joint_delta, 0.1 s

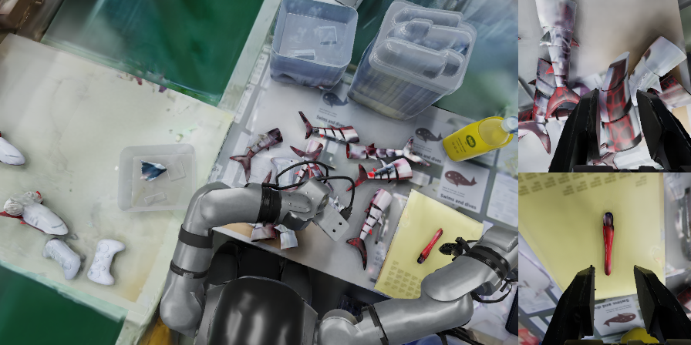R joints -103 -78 141 60 -87 -75 -57, 193 -419 115, 0 1 -100, 48 88 0, 34. L joints -120 17 -91 5 -48 49 -59, 226 -78 112, -9 -13 -99, -84 53 1, 32. Camera 149 39 858, 20 2 -98, 19 -98 2

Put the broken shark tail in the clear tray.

R500500500500500500500501 L501508496506504489491468
